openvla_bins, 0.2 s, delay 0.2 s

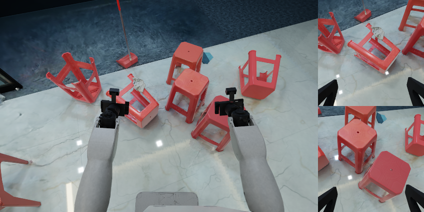R 357 -18 845, 9 -36 93, 99 -9 -14, 89. L -223 -17 840, -6 -38 92, 99 9 10, 89. Base. Camera 1699, 0 -50 -87

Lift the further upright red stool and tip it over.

128 128 128 128 128 128 255 128 128 128 128 128 128 252 133 122 127
